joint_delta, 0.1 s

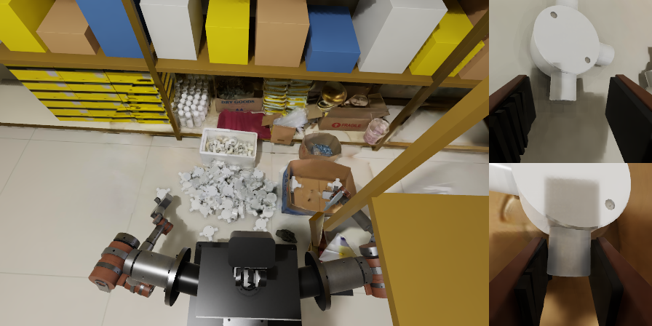R joints -74 50 55 -69 8 54 53, 533 -577 66, 47 -36 -80, -23 -93 28, 23. L joints -71 -86 96 -90 32 39 -95, 446 519 69, 64 18 -75, 67 -61 43, 42. Camera -89 23 1607, 47 0 -88, 3 -100 2

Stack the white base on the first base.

R501498501498505503500477 L503502502495501504503500
